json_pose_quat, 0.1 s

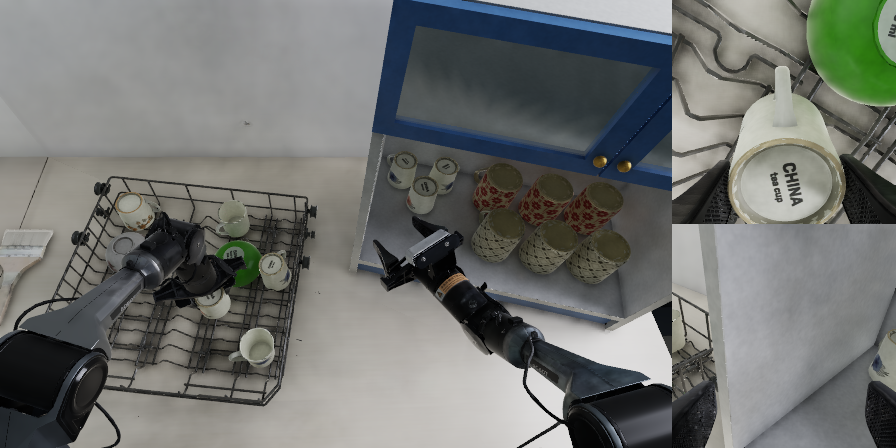R 389 -168 202, 86 46 -24, 48 -87 8, 82. L 338 188 83, 1 0 -100, 40 -92 1, 58. Camera 11 -2 871, 52 -7 -85, -6 -100 4
{"right": {"position": [0.389, -0.168, 0.202], "rotation": [0.125, -0.755, -0.220, -0.605], "gripper": 0.082}, "left": {"position": [0.338, 0.188, 0.083], "rotation": [0.003, 0.979, 0.203, 0.007], "gripper": 0.058}}

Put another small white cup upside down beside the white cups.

{"right": {"position": [0.356, -0.139, 0.205], "rotation": [0.150, -0.739, -0.306, -0.581]}, "left": {"position": [0.338, 0.185, 0.133], "rotation": [0.025, 0.977, 0.207, 0.041], "gripper": 0.041}}
